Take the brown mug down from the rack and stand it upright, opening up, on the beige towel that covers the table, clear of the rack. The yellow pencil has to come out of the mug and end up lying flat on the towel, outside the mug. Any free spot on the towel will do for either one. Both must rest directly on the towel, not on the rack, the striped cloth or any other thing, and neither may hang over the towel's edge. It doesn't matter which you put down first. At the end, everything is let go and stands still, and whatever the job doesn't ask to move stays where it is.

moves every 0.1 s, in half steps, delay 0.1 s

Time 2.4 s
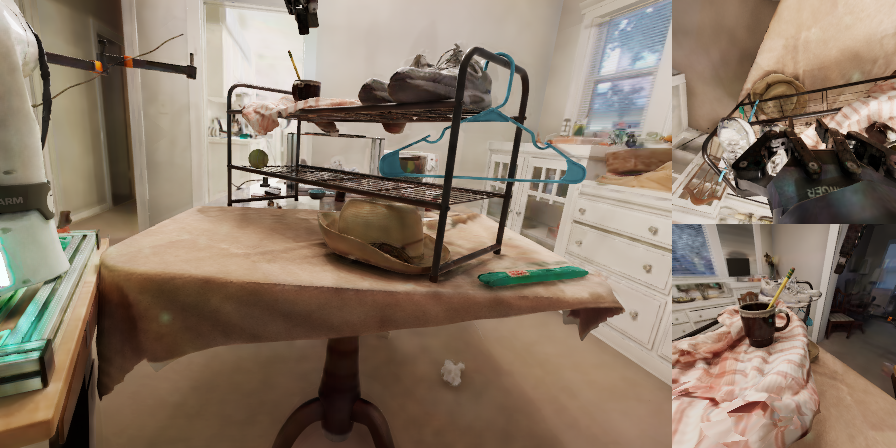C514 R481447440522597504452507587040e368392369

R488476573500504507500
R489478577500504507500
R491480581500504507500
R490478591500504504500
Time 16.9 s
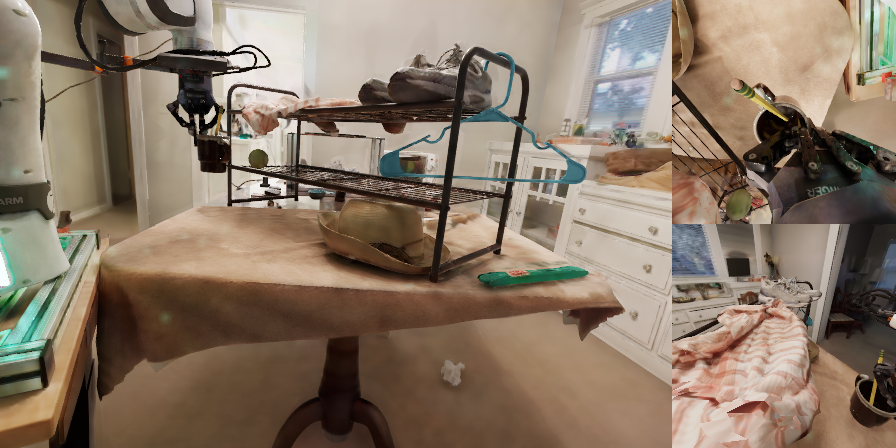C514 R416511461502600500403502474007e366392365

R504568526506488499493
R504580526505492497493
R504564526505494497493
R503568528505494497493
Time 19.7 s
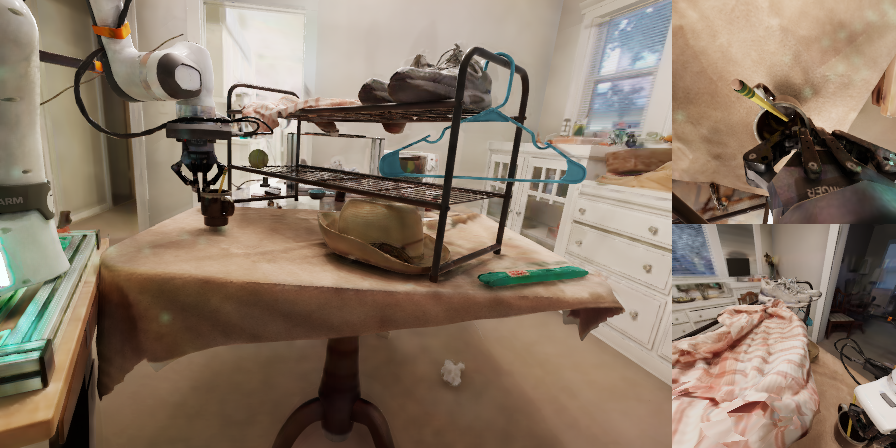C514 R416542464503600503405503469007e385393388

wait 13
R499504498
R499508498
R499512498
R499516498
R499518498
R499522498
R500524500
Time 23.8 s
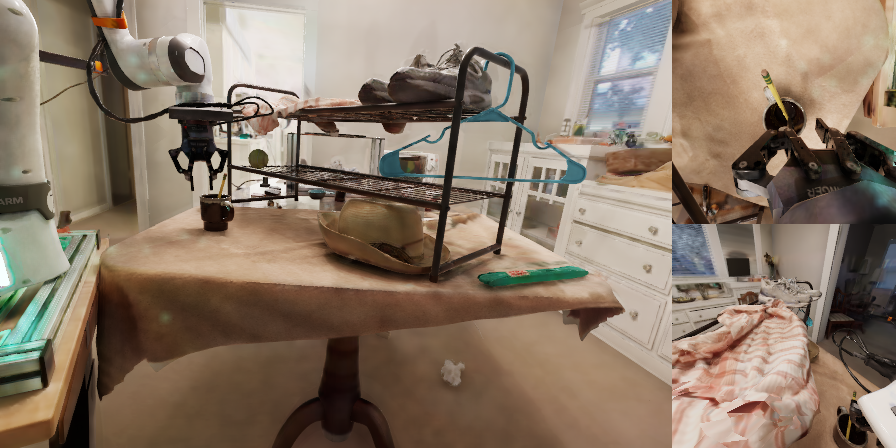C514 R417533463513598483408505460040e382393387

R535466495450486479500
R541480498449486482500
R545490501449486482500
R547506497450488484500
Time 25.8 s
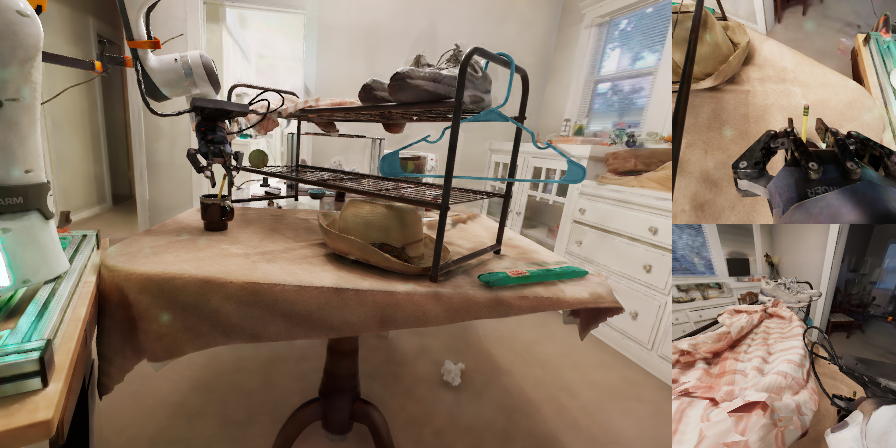C514 R432531456536575444416499446040e394400405

R498506501
hold
R500498504
R502496503
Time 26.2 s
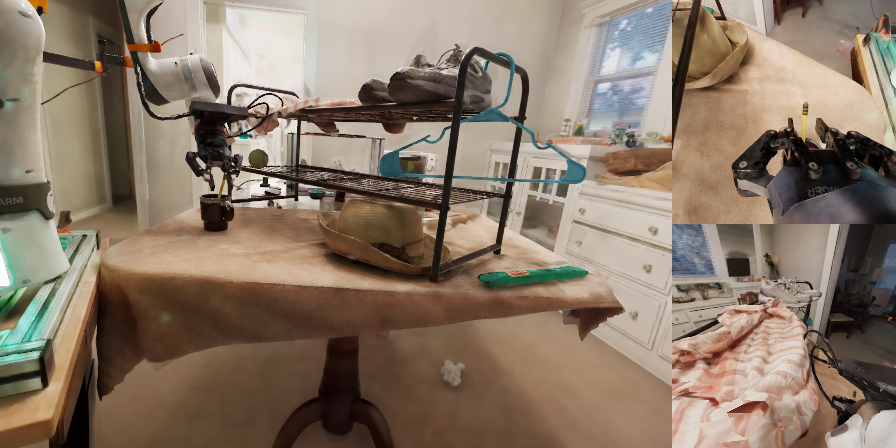C514 R432532455536574444416499445040e395401406

R502496503
R502496503
R502498503
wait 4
R499500498500500500460
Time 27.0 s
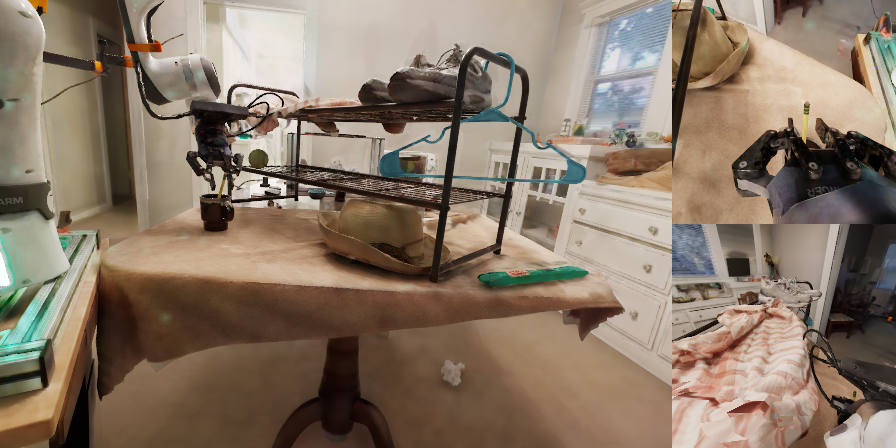C514 R432532456536574444416500446040e395401406

R499500498500500500460
R499500498500500500462
R499500498500500500471
R499500498500500500480
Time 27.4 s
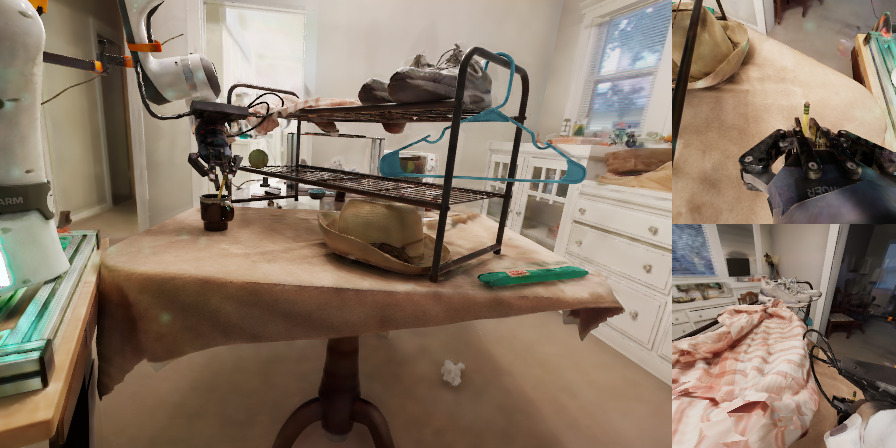C514 R432532456536574444416500446011e395401406

R499500498500500500489
R499500498500500500493
R499500498500500500493
R499500498500500500493
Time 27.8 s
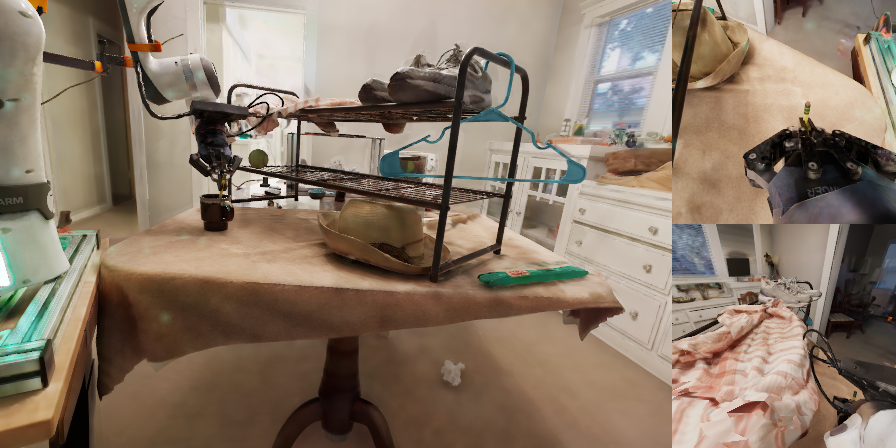C514 R432532456536574444416500446007e394400404

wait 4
R508474486
R517450473
R529414452507500503493
R538384435512500509493
R544372419525502518493
R547374412536502525493
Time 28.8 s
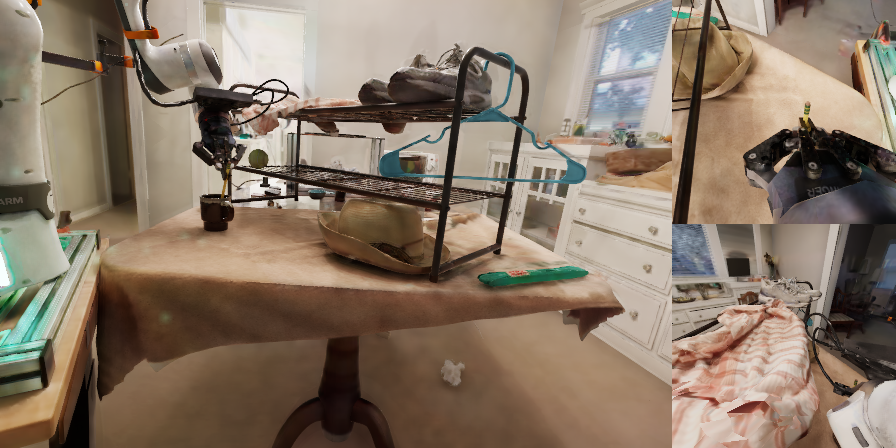C514 R437520450534577446416500446007e388396394

R552416409542502526493
R555458410543500525493
R541492428536500520493
R536526440534500521493
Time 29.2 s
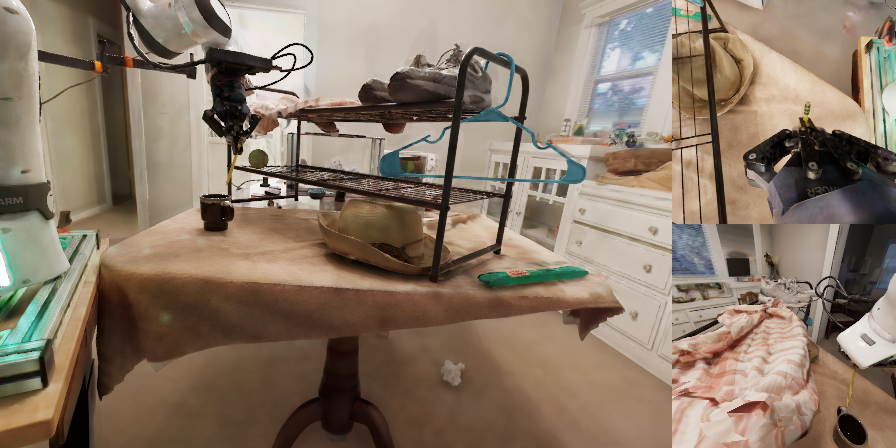C514 R447509438524590463415501448007e377392376

R535546450535500523493
R531544462530500519493
R535552462531500521493
R536558466534500521493
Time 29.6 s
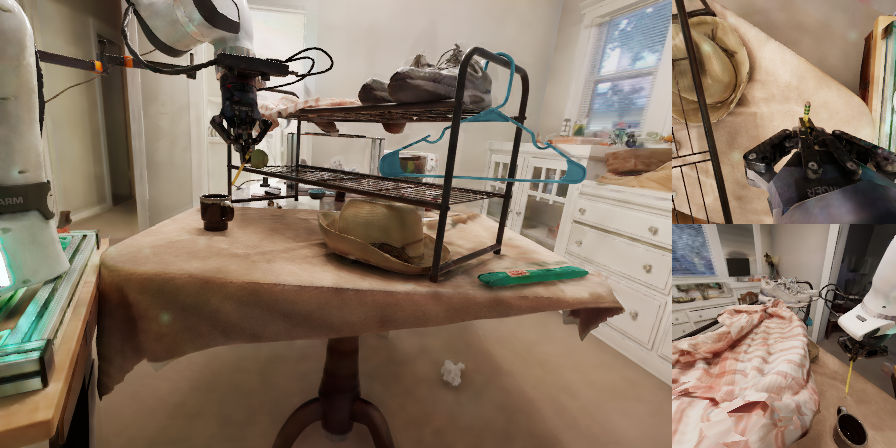C514 R453516431515596477414501449007e375391369

R531550474530500519493
R531562474530502519493
R533572477531502521493
R529572482529500520493
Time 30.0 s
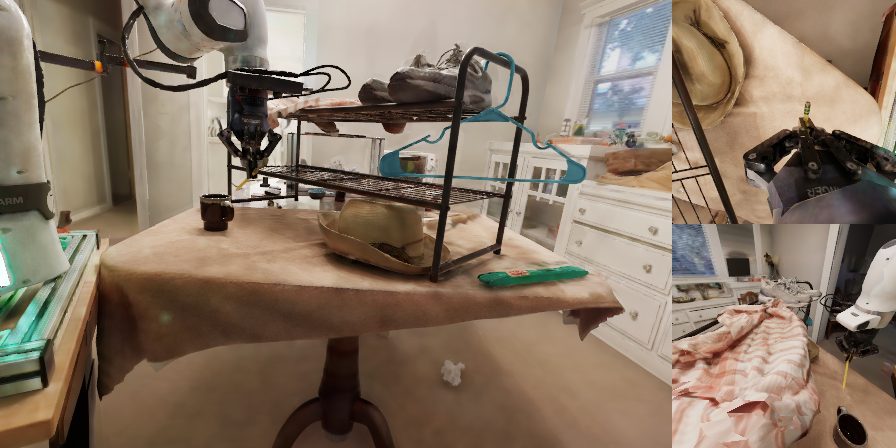C514 R456524427505600493413501450007e379392369

R530584484528500518493
R529592487527500517493
R527600491527500517493
R522604494520500514493
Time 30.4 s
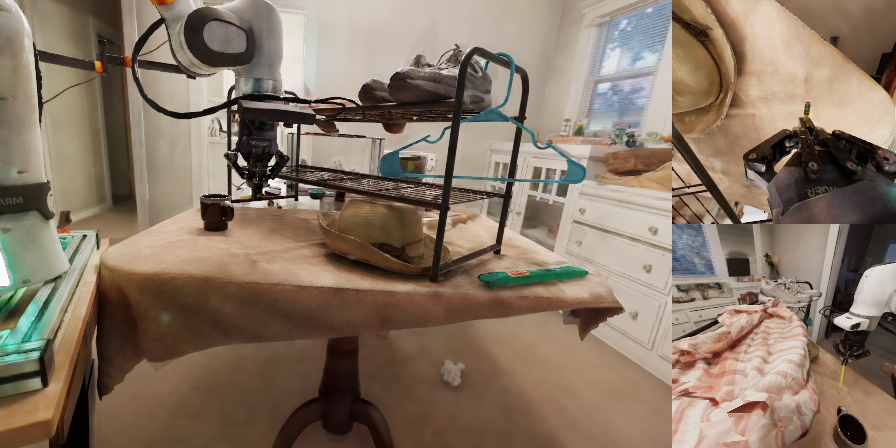C514 R459535424496600508412500452007e387392373

R521600496512498509493
R519590500505496504493
R520578506
R521558508501496502493
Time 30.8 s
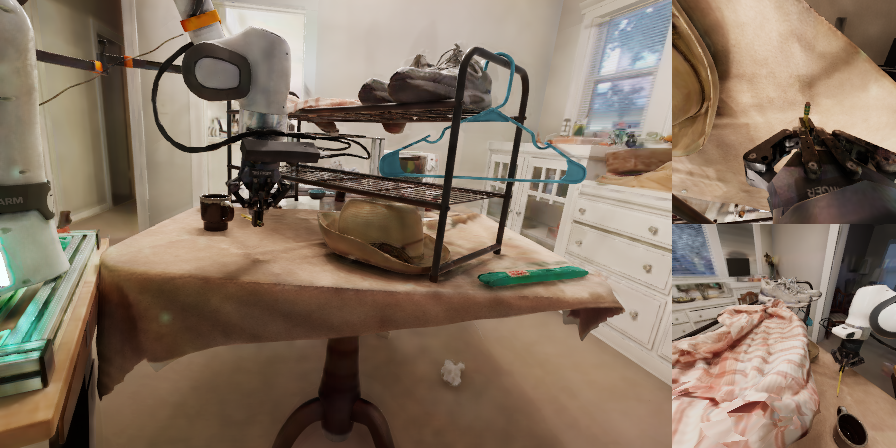C514 R460547422492599514412500452007e397394382

R520548509
R518540510
R515536509
R515534509
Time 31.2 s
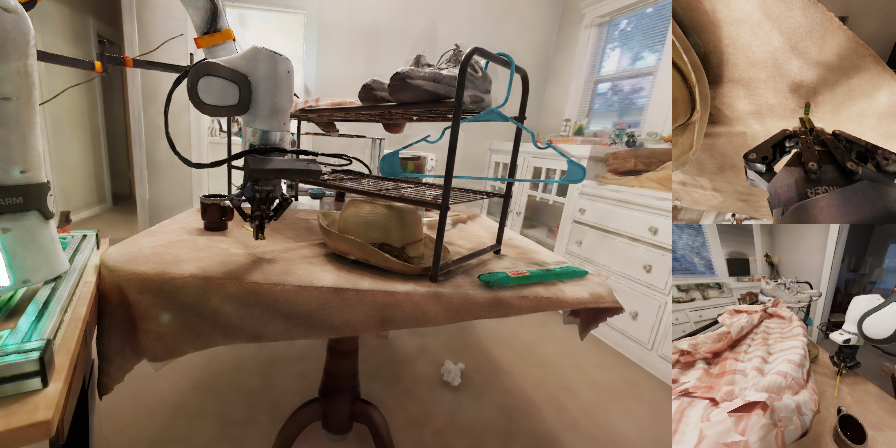C514 R460553423491599514412499452007e402397388

R514532508
R514530508
R515530505
R515526505
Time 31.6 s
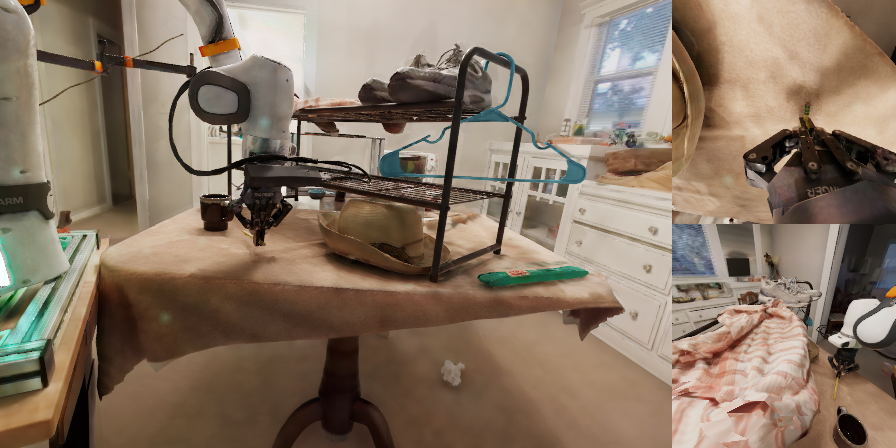C514 R460556423491599514413499451007e404398391

R515522505
R515516505
R515512505
R515510505
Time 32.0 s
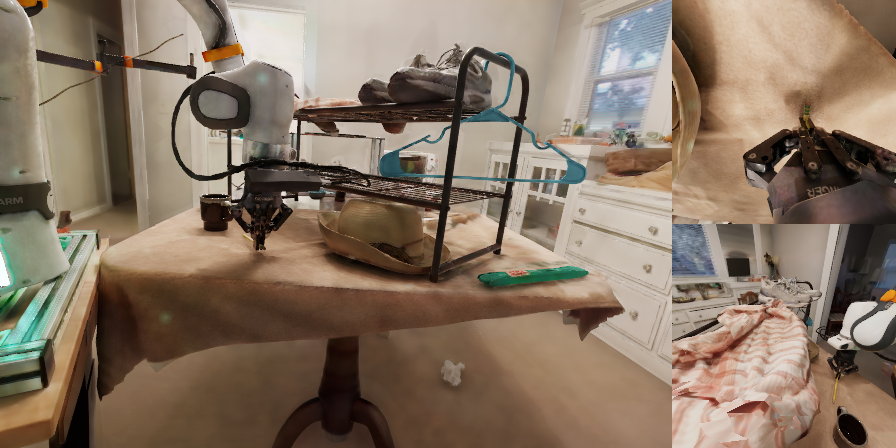C514 R460558423491599514413499451007e406399392

R512508504
R512508504
R511508503
R508506502
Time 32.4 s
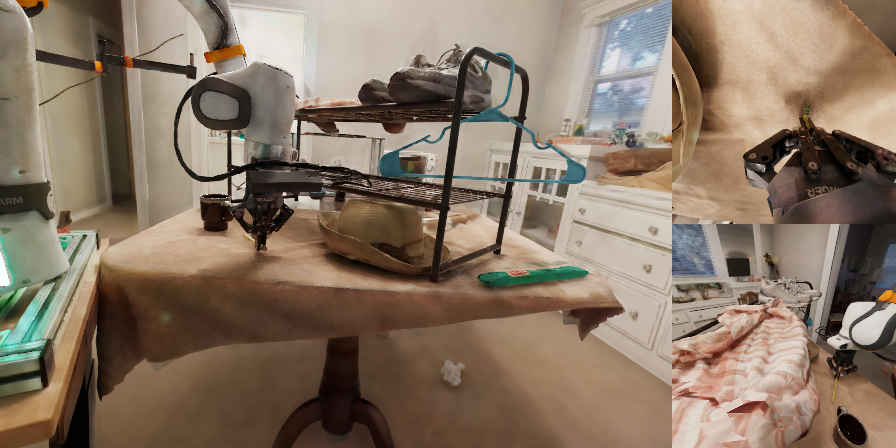C514 R461558423491599515413499451007e406399393

R505504501
hold
hold
hold
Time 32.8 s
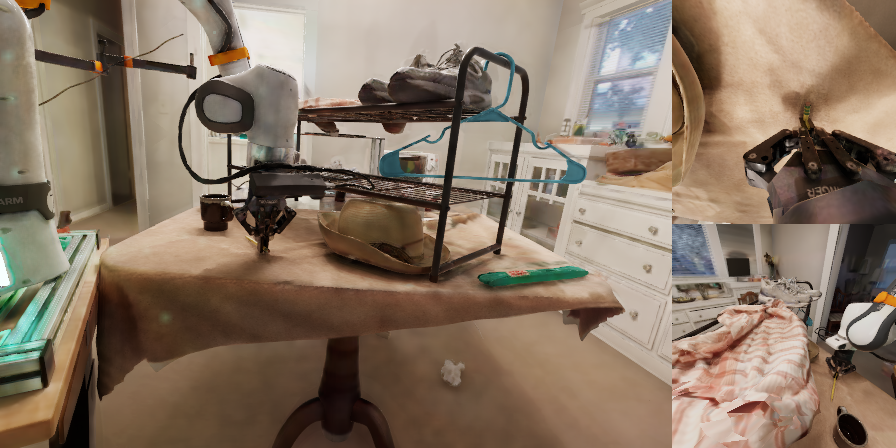C514 R462559424491599514413499451007e408400393

hold
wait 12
R497498499500502500540
R497498499500502500540
R497496499500502500540
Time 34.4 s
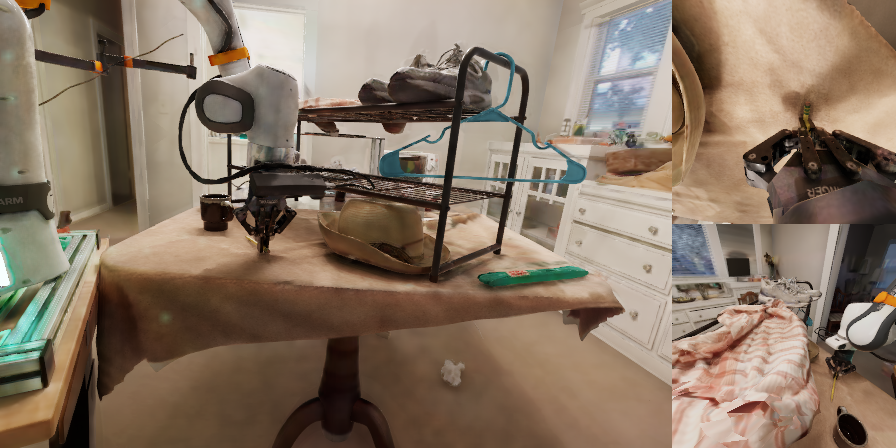C514 R462559424491599514413499451017e407400393

R497494499500502500540
R497462499500502500540
R497432499500500500540
R497388499500500500540
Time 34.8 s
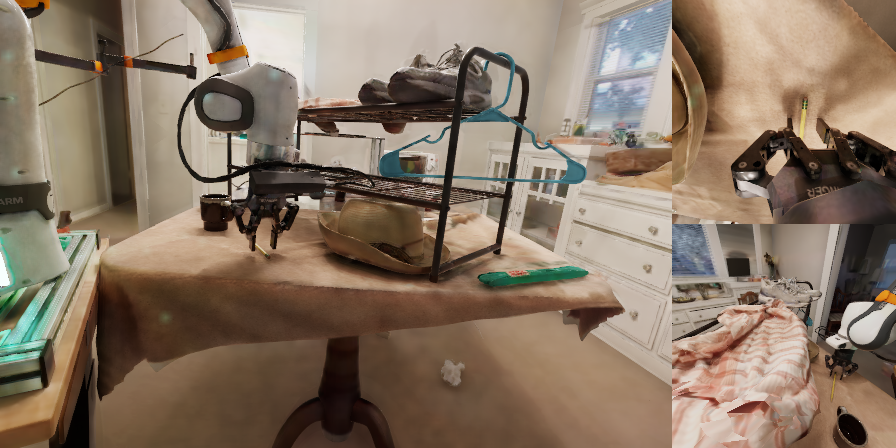C514 R463556423492599514413500451051e404398390

R489356502501500502538
R484354500502500503529
R480364498502500503521
R480410494502502503512
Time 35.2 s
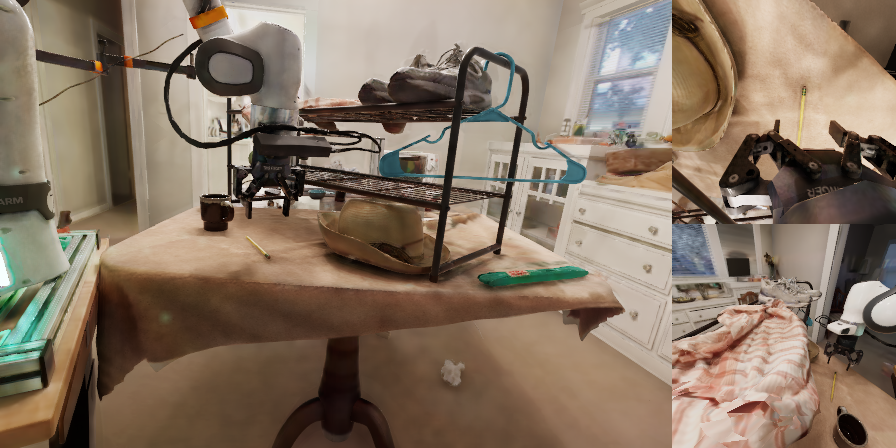C514 R464537425493599515413501451085e394393378

R484452489
R488486484
R491504482493500504500
R497508483493500504500
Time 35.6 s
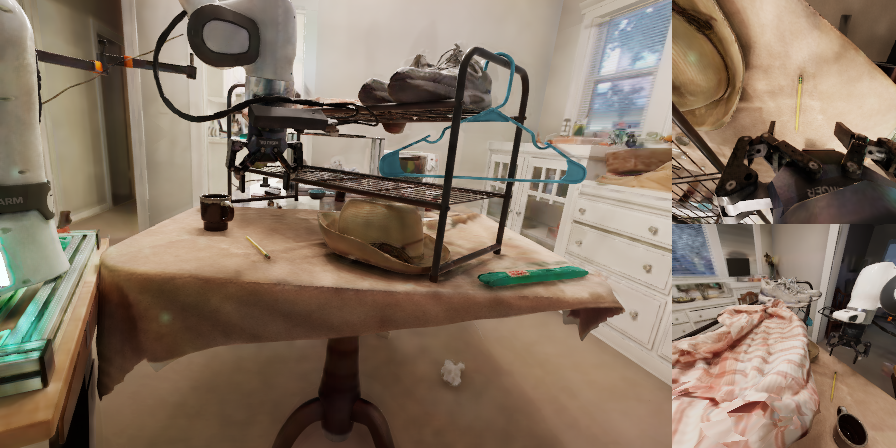C514 R462530425493598517413502451089e387392370

R500506488495500503500
R503502493
R505502497
R505500501
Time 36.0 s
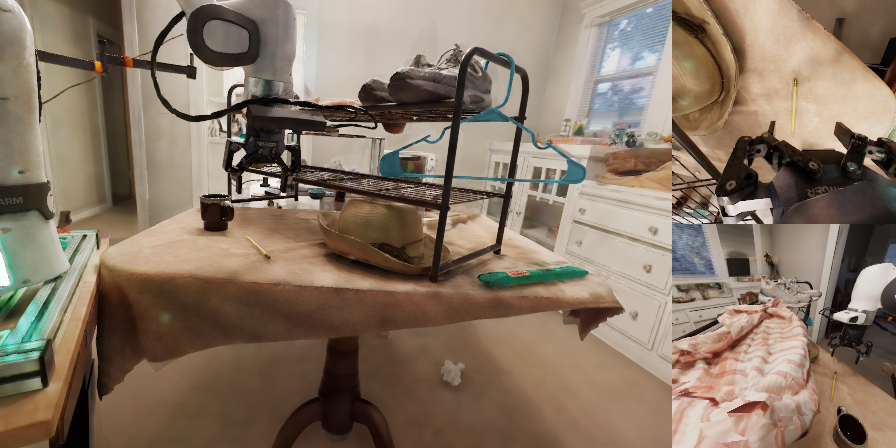C514 R461531423492598515413500451089e387392370

R507500503
R507500503
R505500501
R504502502
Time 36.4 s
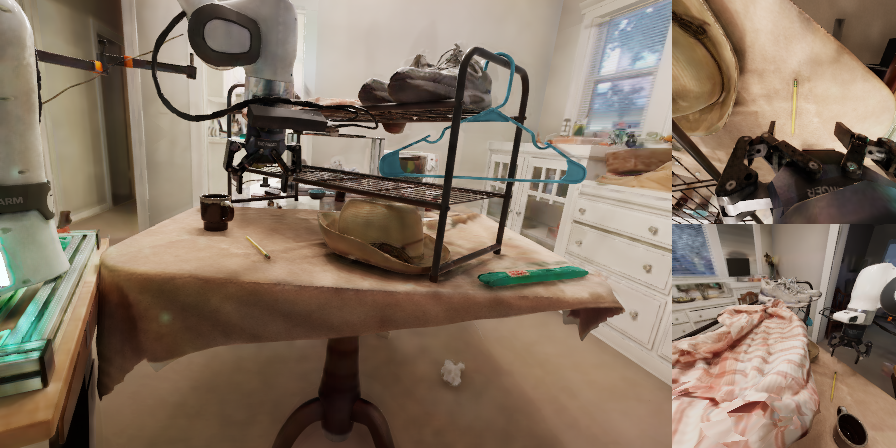C514 R462531423492598515413500451089e387392371

hold
hold
hold
hold
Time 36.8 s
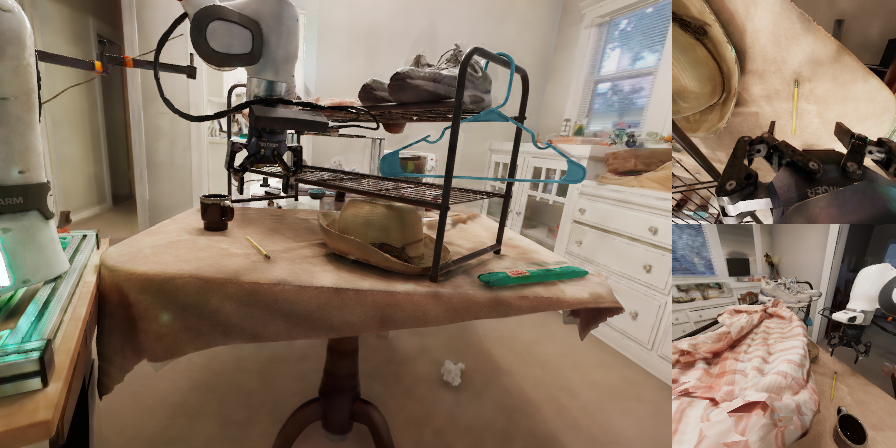C514 R462531423491599515413500451089e387392371

hold
hold
hold
hold
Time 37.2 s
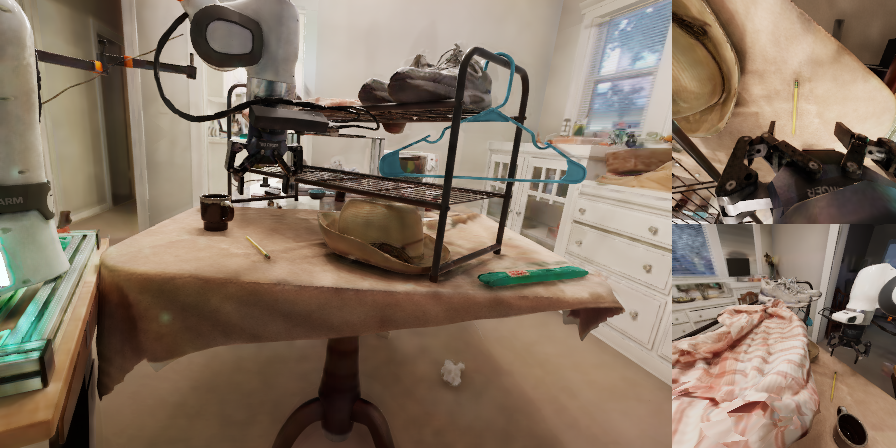C514 R462531423491599515413500451089e388392371

hold
hold
hold
hold
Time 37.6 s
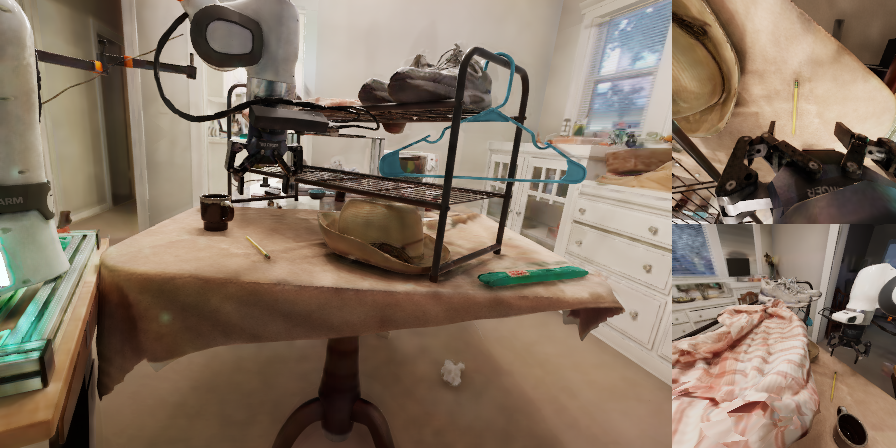C514 R462531423491599515413500451089e388392371

hold
hold
hold
hold
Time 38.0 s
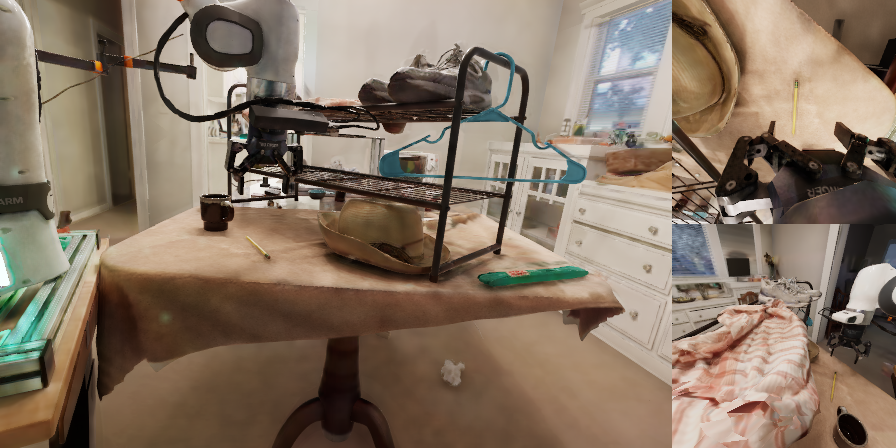C514 R462531423491599515413500451089e388392371

done
